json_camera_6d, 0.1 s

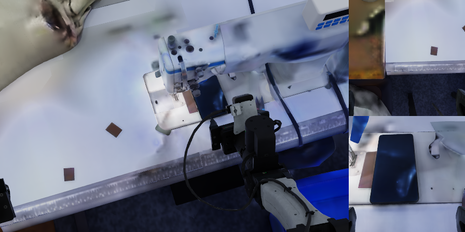R 137 3 1040, -24 -54 81, 96 -26 11, 95. L -338 142 738, -13 -13 98, 96 -26 9, 98. Camera 1045, 0 -36 -93
{"right": {"position": [0.137, 0.003, 1.040], "rotation": [-0.152, -0.799, -0.582, 0.960, -0.260, 0.106], "gripper": 0.095}, "left": {"position": [-0.338, 0.142, 0.738], "rotation": [-0.248, -0.956, -0.158, 0.960, -0.264, 0.092], "gripper": 0.098}}

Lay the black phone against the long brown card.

{"right": {"position": [0.148, 0.022, 1.036], "rotation": [-0.174, -0.808, -0.563, 0.954, -0.280, 0.106], "gripper": 0.094}, "left": {"position": [-0.338, 0.142, 0.738], "rotation": [-0.247, -0.956, -0.159, 0.960, -0.264, 0.093], "gripper": 0.098}}
